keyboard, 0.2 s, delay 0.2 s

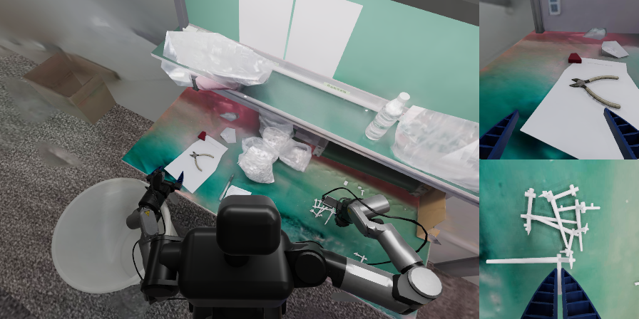R 453 1114 327, 1 97 24, 51 -21 83, 4. L -313 1102 531, 28 27 92, 96 0 -29, 102. Camera 1185, 1 88 48, 100 -1 0

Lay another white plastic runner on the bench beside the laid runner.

R> d12 f9 s48 i3 q4 l2 x4
